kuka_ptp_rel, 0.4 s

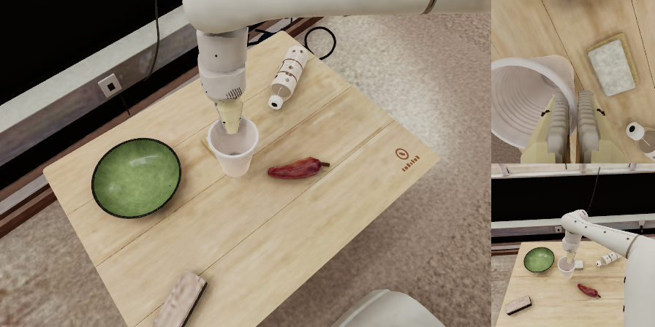R joints -4 49 53 65 -28 83 -19, 601 -13 153, -13 7 -99, 88 -45 -14, 12. Camera 288 200 705, 36 -29 -89, -65 -76 -1

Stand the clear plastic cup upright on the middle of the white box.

PTP_REL {A1 2.41, A2 4.94, A3 -9.04, A4 -13.90, A5 4.16, A6 2.11, A7 3.96}
GRIP(0.0)
